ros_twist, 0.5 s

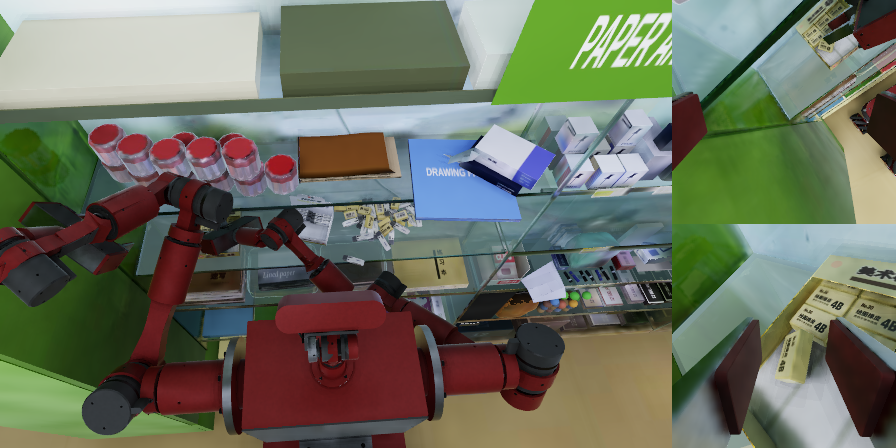R 459 327 58, 46 70 -55, 63 -69 -34, 35. L 298 454 330, 56 1 -83, -52 -77 -37, 92. Camera -160 4 1051, 53 -3 -85, -6 -100 0

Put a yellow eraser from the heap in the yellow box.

right_twist: {linear: {x: -0.026, y: -0.024, z: 0.047}, angular: {x: 0.13, y: -0.22, z: 0.12}}
right_gripper: {position: 0.034}
left_twist: {linear: {x: 0.000, y: 0.000, z: 0.000}, angular: {x: 0.00, y: 0.00, z: 0.00}}
left_gripper: {position: 0.092}
